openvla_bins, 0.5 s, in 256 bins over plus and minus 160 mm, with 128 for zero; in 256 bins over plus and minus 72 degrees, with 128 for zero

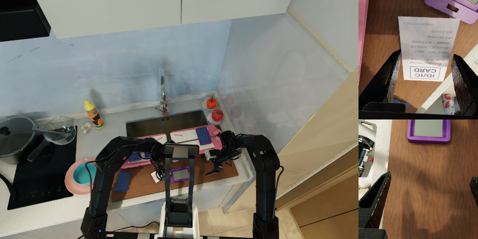R 132 232 1062, -73 51 45, -21 -80 56, 86. L -94 266 1041, 0 58 81, 54 69 -49, 52. Camera 1071, 1 -57 -82

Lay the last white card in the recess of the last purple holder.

128 128 128 128 128 128 236 173 124 132 128 138 142 113
